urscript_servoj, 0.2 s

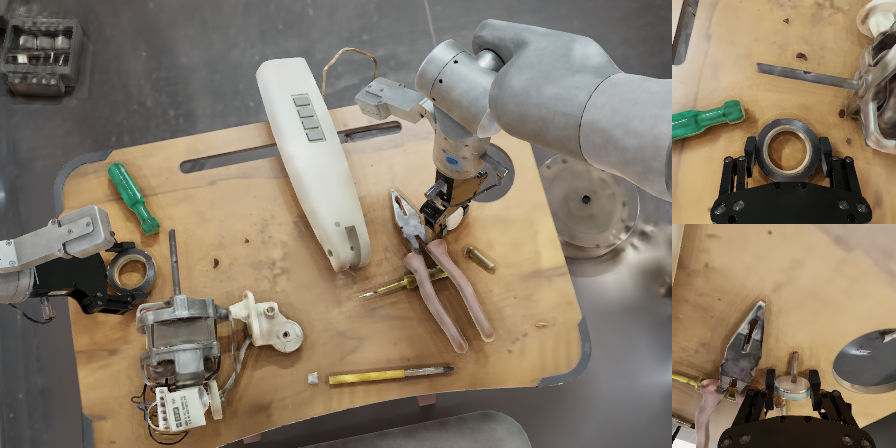R joints 69 10 -122 -46 104 60 2, 420 -148 21, -17 -2 -98, 55 -83 -8, 31. L joints -47 41 90 -41 -36 -22 -53, 423 245 19, 8 -67 -74, -99 -12 0, 57. Camera 145 47 991, 28 -6 -96, -19 -98 0
servoj([1.2115, 0.1803, -2.1370, -0.7949, 1.8165, 1.0419, 0.0304]) # right
rq_move(143) # right
servoj([-0.8262, 0.7094, 1.5779, -0.7089, -0.6370, -0.3916, -0.9334]) # left
rq_move(46) # left

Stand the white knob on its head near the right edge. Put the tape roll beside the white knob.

servoj([1.2115, 0.1819, -2.1317, -0.7962, 1.8217, 1.0434, 0.0191]) # right
rq_move(255) # right
rq_move(198) # left
